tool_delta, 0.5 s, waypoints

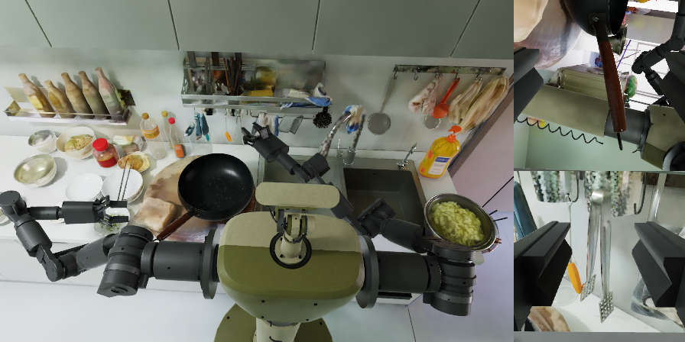R -36 876 930, -54 14 83, 84 0 54, 41. L -480 977 601, 96 24 16, 22 -96 15, 70. Camera 1392, -1 78 63, 100 1 0

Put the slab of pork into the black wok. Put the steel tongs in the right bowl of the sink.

R500501500500501500502 L536411491476550504507
